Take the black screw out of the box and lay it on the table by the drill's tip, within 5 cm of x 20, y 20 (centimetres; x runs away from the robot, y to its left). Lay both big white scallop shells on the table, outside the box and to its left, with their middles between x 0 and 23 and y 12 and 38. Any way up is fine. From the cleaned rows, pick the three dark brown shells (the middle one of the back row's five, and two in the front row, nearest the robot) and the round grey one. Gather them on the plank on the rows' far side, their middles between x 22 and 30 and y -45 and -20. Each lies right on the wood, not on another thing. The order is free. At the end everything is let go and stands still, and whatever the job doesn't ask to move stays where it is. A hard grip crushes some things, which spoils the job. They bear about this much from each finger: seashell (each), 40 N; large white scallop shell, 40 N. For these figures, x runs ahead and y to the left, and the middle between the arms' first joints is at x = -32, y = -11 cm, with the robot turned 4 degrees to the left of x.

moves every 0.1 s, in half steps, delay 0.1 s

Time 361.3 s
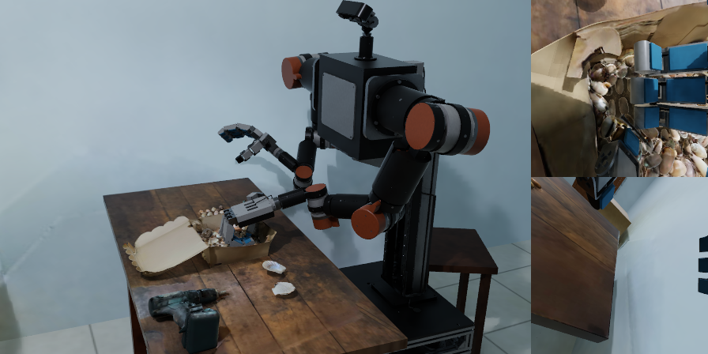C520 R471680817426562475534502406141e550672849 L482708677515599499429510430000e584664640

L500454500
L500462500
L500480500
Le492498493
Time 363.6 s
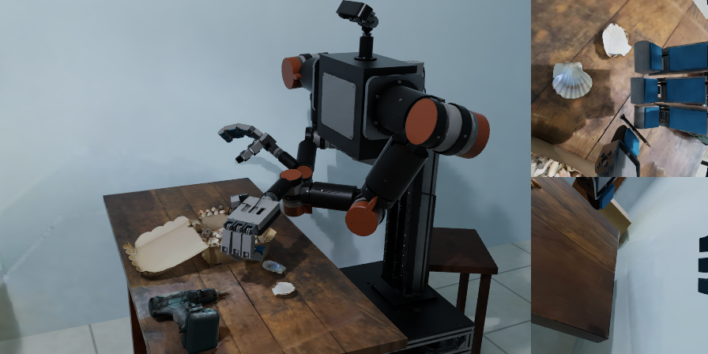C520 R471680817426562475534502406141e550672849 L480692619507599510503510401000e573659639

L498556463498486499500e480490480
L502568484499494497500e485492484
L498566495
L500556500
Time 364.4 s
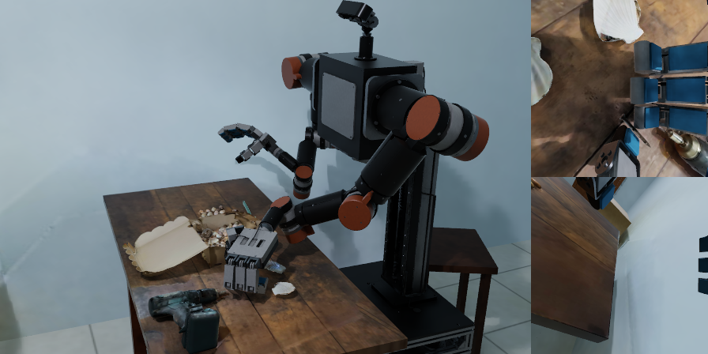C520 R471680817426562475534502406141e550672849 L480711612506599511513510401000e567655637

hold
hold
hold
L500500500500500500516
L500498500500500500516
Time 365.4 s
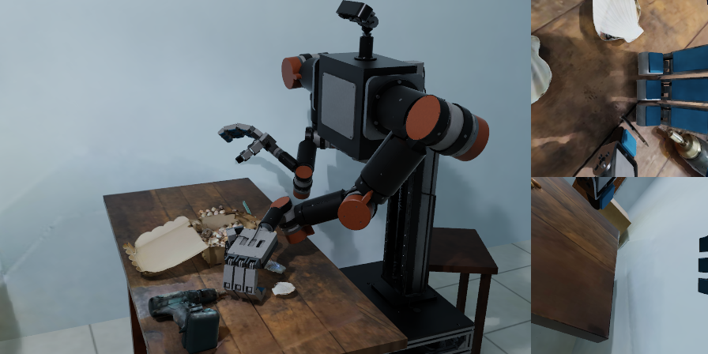C520 R471680817426562475534502406141e550672849 L479711612506599511513510401013e567655637

R488508457512480496460 L500490500
R477516422522464491460 L500480500
R469524391531450486460e479496524 L500474500
R467524378533444484480e466494528 L503460499
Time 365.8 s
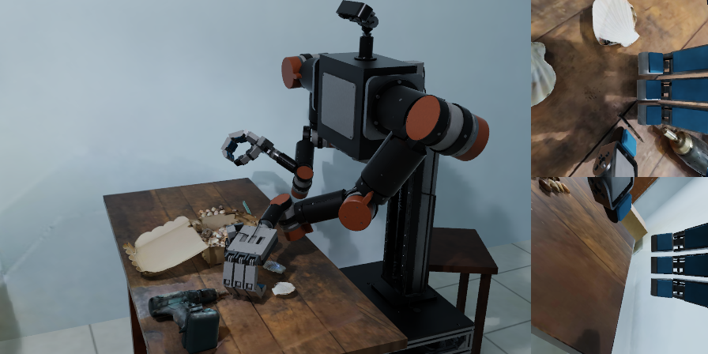C520 R467683803436570469554511416048e546671852 L480708612506599511513510401013e567656636

R466526375535442485471 L503448499
R463524372535440485500 L519434490
R461524371535440485505 L535422481e524526464
R461522371535440485500 L547416475e524526456
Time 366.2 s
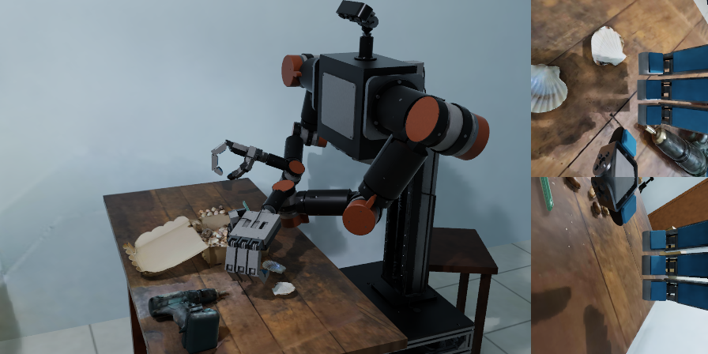C520 R459689775462586467586520453021e534669857 L483695610507599511514510401014e570658634

R460522373535440485500 L553408470
R460522373533442484500 L543432475
R459520371534442487500 L527456484
R460516375532442488500 L513478494
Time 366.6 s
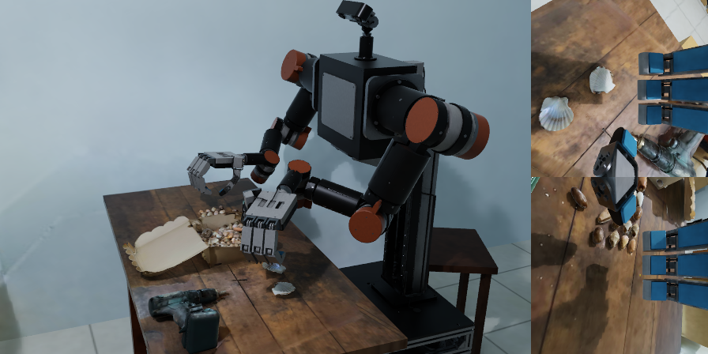C520 R452696746487597480599514502022e512664855 L493679604506599511513510401014e574662627

R458514381532446488500 L503496499
R467510414524462492500 Le492496480
R475502444514476497500 Le491496478
R488502474507488498500 L498496499
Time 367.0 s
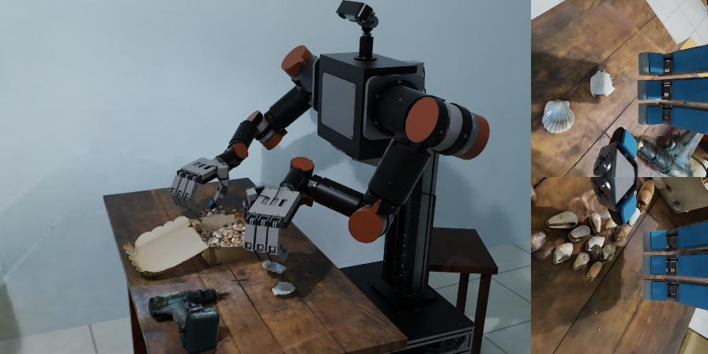C520 R445700725500600498593501537022e490654842 L494678604506599511514510401014e574662625

R493498495
hold
hold
hold
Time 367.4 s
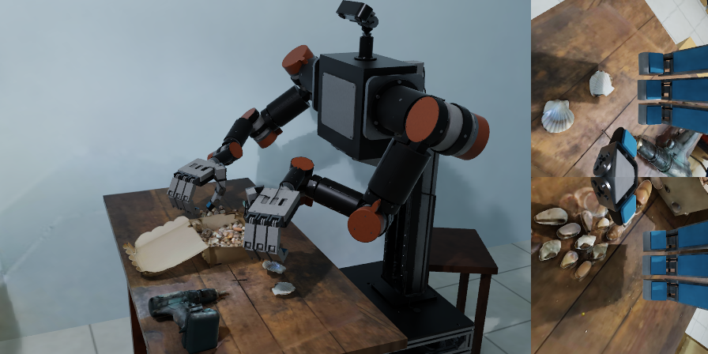C520 R444700723500600500592500540022e486651839 L494678604506599511513510401014e573662624

hold
hold
hold
R497518501500512500500
R494538504500524500500
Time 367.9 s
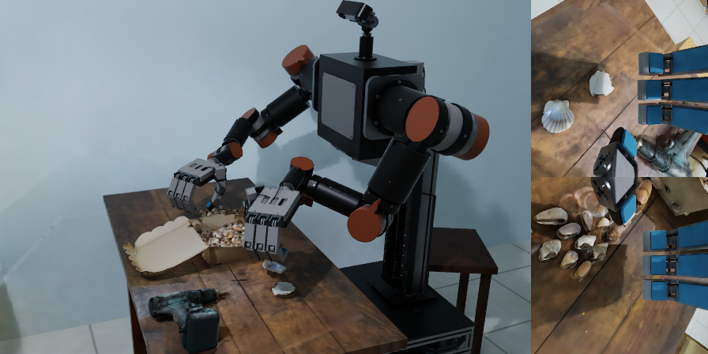C520 R443701723499600500593501537022e488653839 L494678604506599511513510401014e573662624

R504536501499514497500
R504526499
R498516499
R496508499
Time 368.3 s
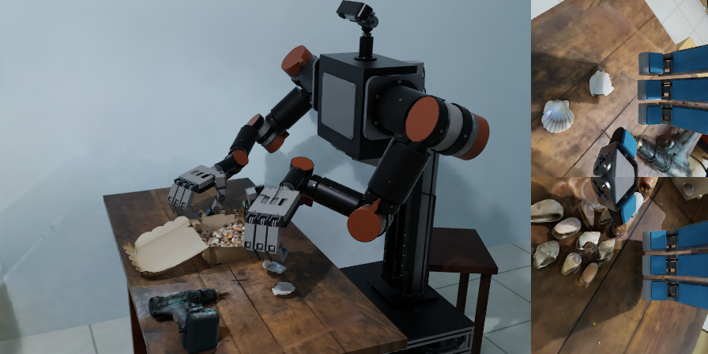C520 R443707724500600500595500531022e492657836 L494678604506599511513510401014e573662624

R491504497
R487502495
R486504497
R488510498
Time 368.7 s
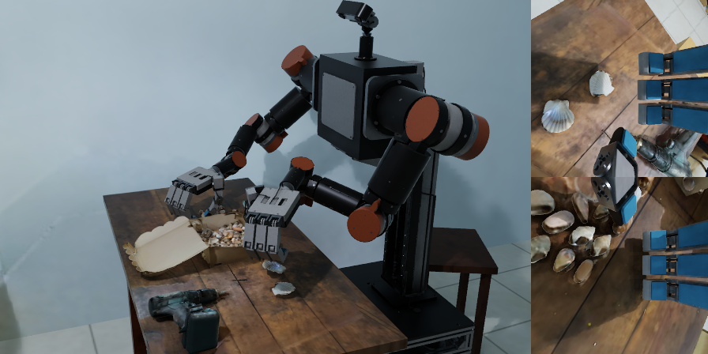C520 R441708723500600499595500531021e490656835 L494678604506599511513510401014e573662624

R490514499
R492514499
R496512501
R500500500500500500500
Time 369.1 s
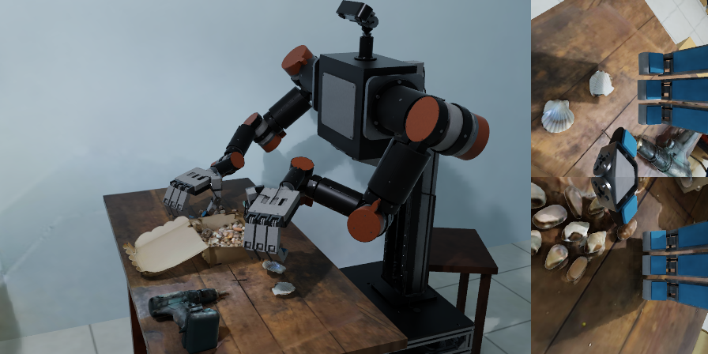C520 R440710722500600499595500531022e489655834 L494678604506599511513510401014e573662624

R500500500
R500508500
R497504501
R500504500500500500495
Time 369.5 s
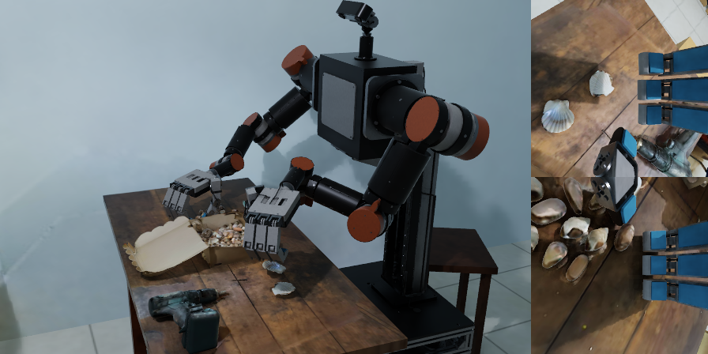C520 R440709722500600499595500531022e489655833 L494678604506599511513510401014e573662624

R500508500500500500495
R500508500500500500493
R500506500500500500493
hold
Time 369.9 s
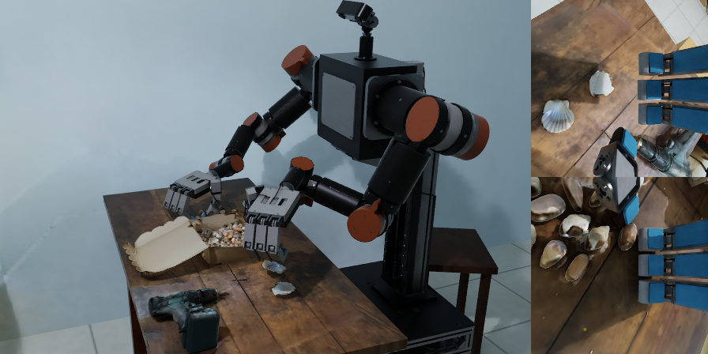C520 R440711722500600499595500531010e489655833 L494678604506599511513510401014e573662624

hold
R500494500
R500488500
R500468500
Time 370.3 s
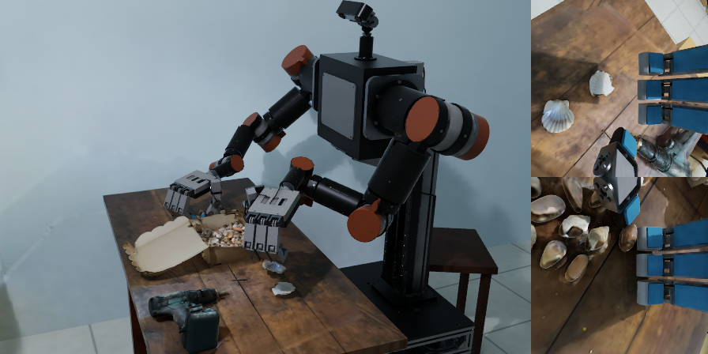C520 R440710722500600499595500531008e489655833 L494678604506599511513510401014e573662624

R500450500
R500448500
R503450499
R503472499
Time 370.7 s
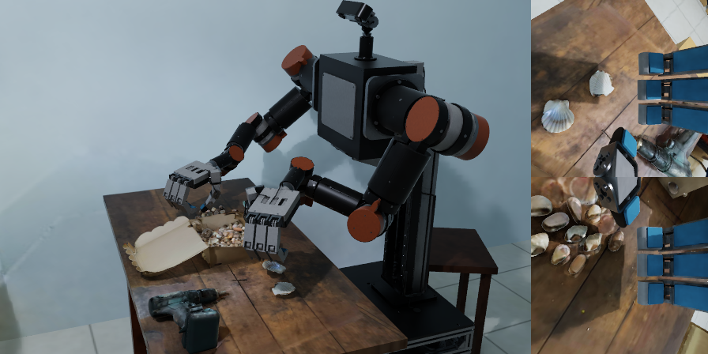C520 R439700723500600499595500531009e490655836 L494678604506599511513510401014e573662624

R503494499
hold
hold
R499502504500512500514
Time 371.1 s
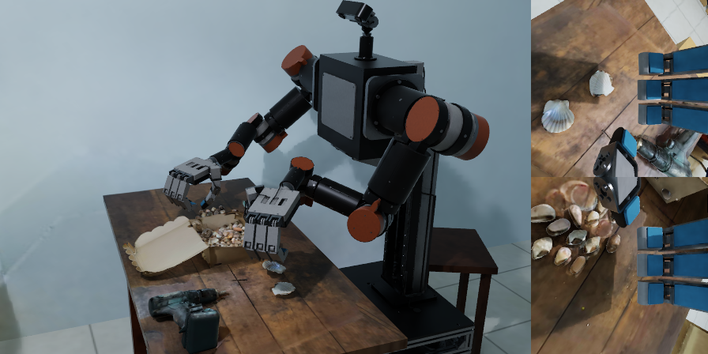C520 R440698722500600499595500531009e492657835 L494678604506599511513510401014e573662624

R496502505500522500514
R502506505499536497507
R500506511499550497500
R507508505497540497500
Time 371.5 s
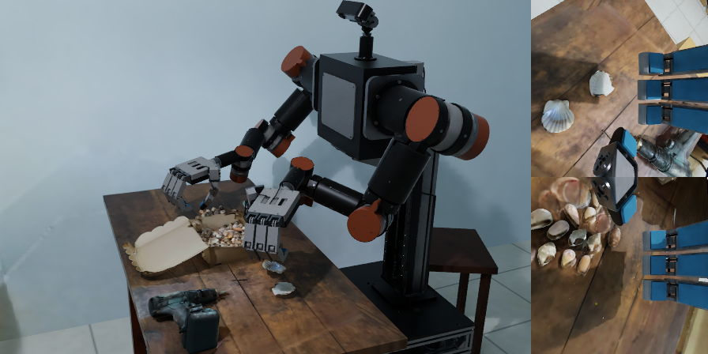C520 R438699725499600500600501503021e499662830 L494678604506599511513510401014e573662624

R506504502498528499500
R501502503500514500500
R503502497
hold
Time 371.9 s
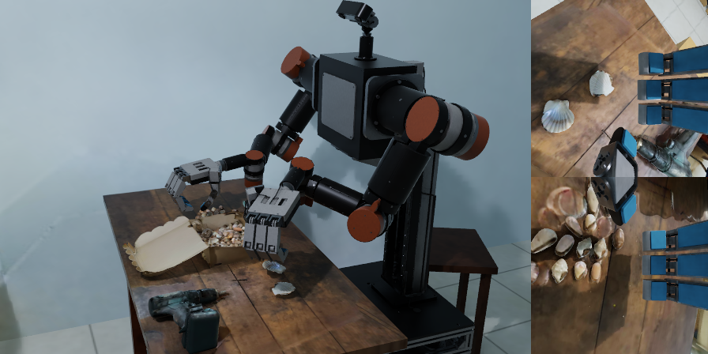C520 R438700725500600499600500491021e504665824 L494678604506599511513510401014e573662624

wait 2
R499508502500504500500
R499516502500506500500
R501526504501508498500
R500534506501508498500
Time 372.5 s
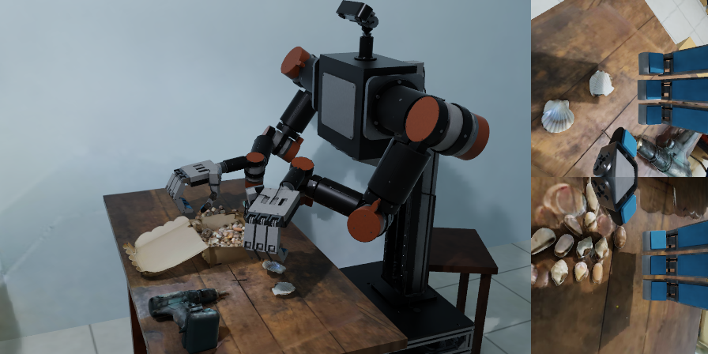C520 R438703726500600499599500486021e505666823 L494678604506599511513510401014e573662624

R502532505
R502528505
R501522504
R499516502
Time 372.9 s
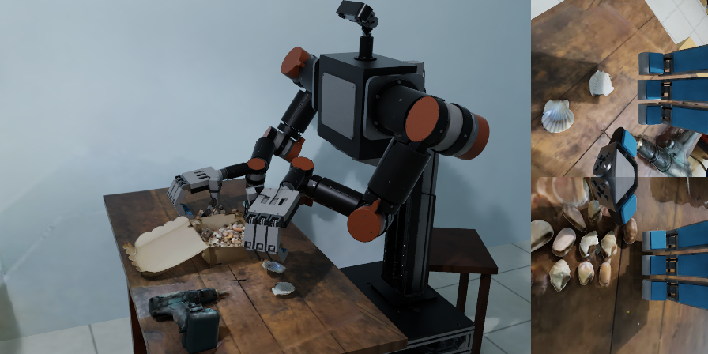C520 R438708727500600499599499485021e506666822 L494678604506599511513510401014e573662624

R500512500
R500508500
hold
hold
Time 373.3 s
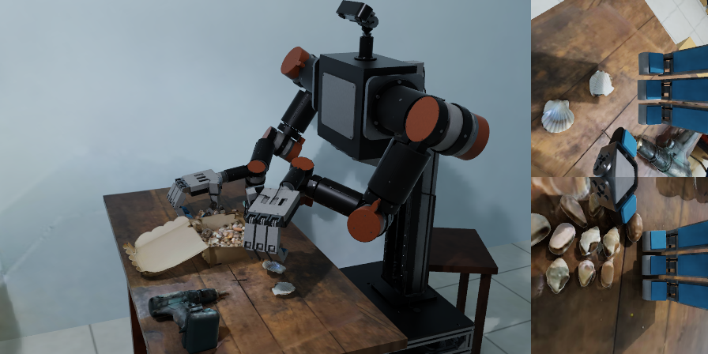C520 R438710727500600499599500485022e507666822 L494678604506599511513510401014e573662624

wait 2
R500500500500500500495
R500502500500500500495
R500502500500500500493
R500502500500500500493
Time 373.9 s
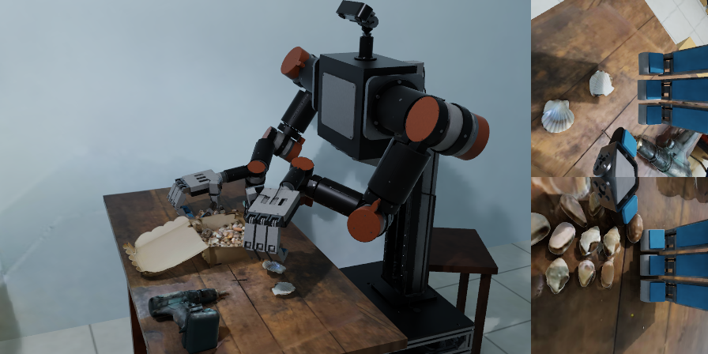C520 R438711727500600499599500485015e507666822 L494678604506599511513510401014e573662624

hold
hold
R500494500
R500490500
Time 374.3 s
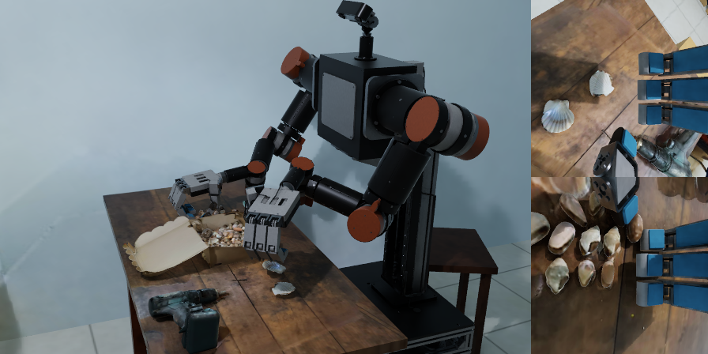C520 R438711727500600499599500485010e507666822 L494678604506599511513510401014e573662624

R500470500
R500450500
R500450500
R498458499
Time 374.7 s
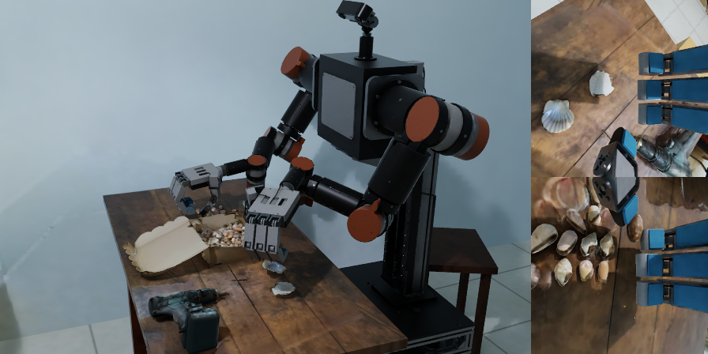C520 R439702727500600500599500485010e506666822 L494678604506599511513510401014e573662624

R498478499
R500494500
hold
hold
